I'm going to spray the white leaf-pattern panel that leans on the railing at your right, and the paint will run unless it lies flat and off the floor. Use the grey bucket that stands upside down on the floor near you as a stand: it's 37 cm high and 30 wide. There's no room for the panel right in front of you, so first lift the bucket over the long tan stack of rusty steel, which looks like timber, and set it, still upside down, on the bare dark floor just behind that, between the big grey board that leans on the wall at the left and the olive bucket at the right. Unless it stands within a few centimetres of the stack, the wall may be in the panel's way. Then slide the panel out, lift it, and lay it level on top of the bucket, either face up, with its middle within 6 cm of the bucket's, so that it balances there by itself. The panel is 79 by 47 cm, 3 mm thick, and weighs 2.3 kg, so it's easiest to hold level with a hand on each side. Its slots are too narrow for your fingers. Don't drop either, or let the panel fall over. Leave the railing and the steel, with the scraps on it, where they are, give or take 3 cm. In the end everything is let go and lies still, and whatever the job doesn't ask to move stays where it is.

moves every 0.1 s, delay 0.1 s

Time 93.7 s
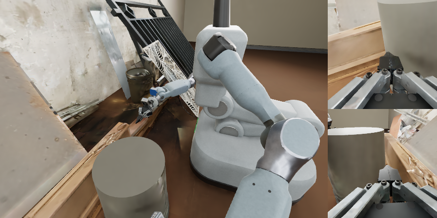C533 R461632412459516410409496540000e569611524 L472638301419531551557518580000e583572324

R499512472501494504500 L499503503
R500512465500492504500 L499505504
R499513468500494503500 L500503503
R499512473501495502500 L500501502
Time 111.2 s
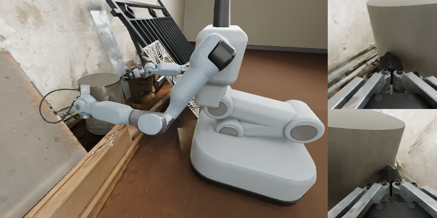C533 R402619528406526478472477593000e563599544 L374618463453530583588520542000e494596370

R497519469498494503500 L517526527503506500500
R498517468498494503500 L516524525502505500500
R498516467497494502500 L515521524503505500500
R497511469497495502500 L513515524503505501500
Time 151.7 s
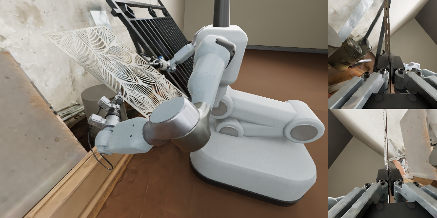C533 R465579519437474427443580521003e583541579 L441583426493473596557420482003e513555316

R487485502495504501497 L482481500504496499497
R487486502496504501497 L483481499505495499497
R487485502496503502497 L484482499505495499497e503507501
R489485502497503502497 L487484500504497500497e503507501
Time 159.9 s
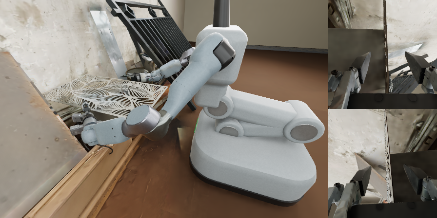C533 R411621544405501470500600501059e562576565 L381621445452500588500400500059e491578346

R509498513499507500500 L515499471
R507499508499504500500e514508498 L511499479
R507499508500505501500e514510497 L512497481
R507497512499507501500 L516493480e508485480
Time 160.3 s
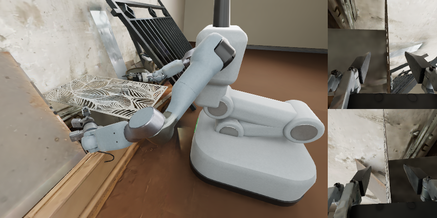C533 R413621549402500479500600501059e567577565 L386620436452500588500400500059e495575339

R507499509499505500500 L513495478e506484482
R505498509499504500500 L513496487
R505498507499504500500 L512492492
R505498506500504501500e510508496 L511494491
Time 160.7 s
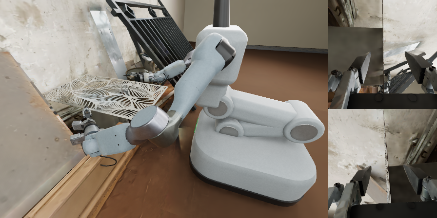C533 R416621554401501486500600500059e571578565 L391618428452500588500400501059e498570333

R503499504e509510495 L508495493
R502499504499502500500 L507495495
R501498503 L505495496
R502498502499502500500 L504495496
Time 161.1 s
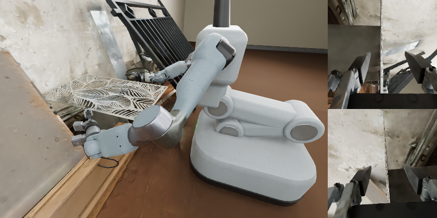C533 R417621555401500489500600501059e573580564 L394617425452501588500400501059e500568329

R502499503 L503495496
R502499502500501501500 L503495496e499490496
R501498503500502501500e505507496 L503495496e498490496
R501499503e506508495 L503497498
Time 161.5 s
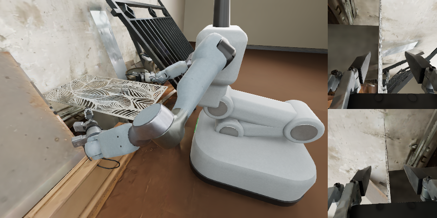C533 R418621557400500492500600501059e574580564 L395616423452501588500400500059e500566328

L501497500
R500498499 L500497501
R499499498 L500497500
R499499498 L499497500
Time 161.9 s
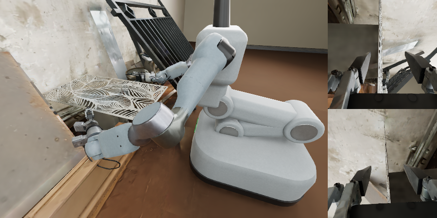C533 R418621557400500492500600500059e575582563 L396616423452500588500400500059e500565327

R499499498 L499498500
R499499498 L499498500
hold
hold
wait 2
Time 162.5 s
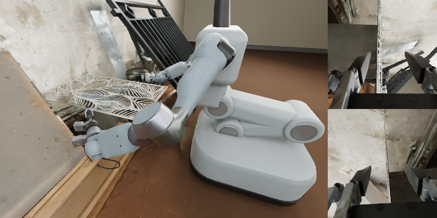C533 R418621557400500492500600500059e575582563 L396615423452500588500400500059e500564327

hold
hold
hold
hold
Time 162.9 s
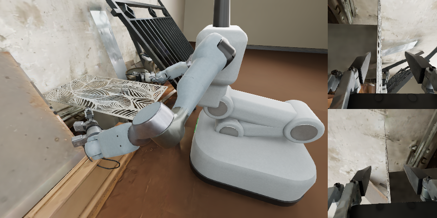C533 R418621557400500492500600500059e575582563 L396615423452500588500400500059e500564327

hold
hold
hold
hold
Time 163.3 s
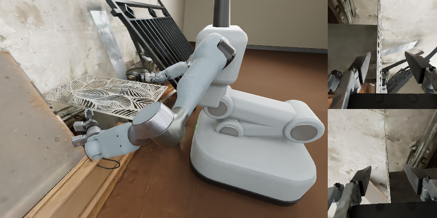C533 R418621557400500492500600500059e575582563 L396615423452500588500400500059e500564327

hold
hold
hold
hold
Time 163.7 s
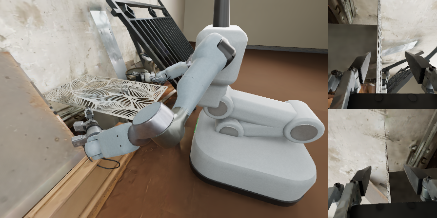C533 R418621557400500492500600500059e575582563 L396615423452500588500400500059e500564327

done
